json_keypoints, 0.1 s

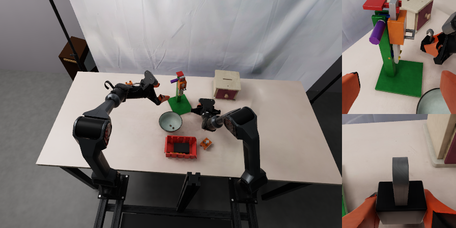R 457 -149 42, 87 -3 -50, -5 -100 -1, 44. L 412 94 215, 47 -73 -50, -84 -54 1, 90. Camera -193 48 943, 54 0 -84, 2 -100 2
{"right": {"points": [353.4, -145.2, 101.4, 458.9, -117.2, 42.2, 455.9, -181.1, 41.2]}, "left": {"points": [356.0, 181.4, 275.3, 365.7, 64.0, 215.5, 458.4, 123.9, 214.9]}}

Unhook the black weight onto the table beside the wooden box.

{"right": {"points": [349.4, -146.2, 88.6, 453.0, -140.9, 27.3, 452.1, -160.8, 27.3]}, "left": {"points": [356.2, 181.5, 275.1, 366.1, 64.3, 215.2, 458.5, 124.0, 214.7]}}
